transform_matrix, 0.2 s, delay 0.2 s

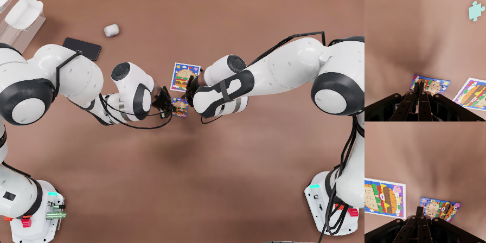R 381 -14 31, 10 42 -90, -99 2 -10, 0. L 332 35 29, 0 -42 -91, 100 3 -2, 0. Camera -187 17 1302, 34 -1 -94, -3 -100 0
right matrix: 0.023 -0.995 0.098 0.381 -0.908 0.021 0.418 -0.014 -0.417 -0.099 -0.903 0.031; gripper: 0.000
left matrix: -0.033 0.999 -0.001 0.332 0.906 0.029 -0.423 0.035 -0.423 -0.015 -0.906 0.029; gripper: 0.000

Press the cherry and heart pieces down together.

right matrix: 0.030 -0.995 0.096 0.377 -0.907 0.014 0.422 -0.020 -0.421 -0.100 -0.901 0.032
left matrix: -0.031 1.000 0.000 0.331 0.907 0.028 -0.420 0.037 -0.420 -0.013 -0.907 0.029
